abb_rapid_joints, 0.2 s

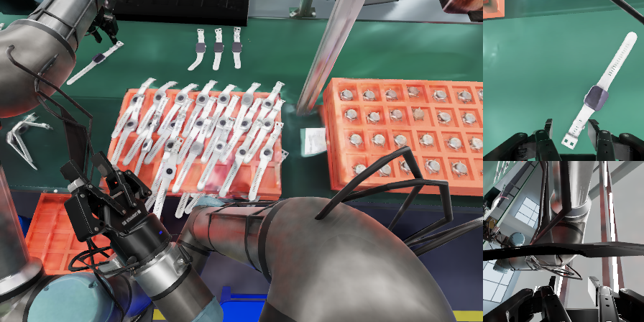R joints 157 -58 119 -270 -117 45, 210 229 372, 72 54 43, -61 19 77, 48. L joints 93 -38 50 -102 -90 11, 809 487 69, 0 0 -100, 13 99 0, 52. Camera 75 -5 710, 39 1 -92, 1 -100 -1
T_ROB_R: MoveAbsJ [157.4,-57.9,119.2,-270.2,-117.1,45.1], vmax, fine, tool0;
T_ROB_R: g_MoveTo 48.2;
T_ROB_L: MoveAbsJ [93.4,-37.9,49.8,-101.8,-89.9,11.0], vmax, fine, tool0;
T_ROB_L: g_MoveTo 52.3;

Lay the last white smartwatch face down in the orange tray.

T_ROB_R: g_MoveTo 48.5;
T_ROB_L: MoveAbsJ [97.2,-38.2,50.8,-102.4,-89.9,16.2], vmax, fine, tool0;
T_ROB_L: g_MoveTo 51.7;
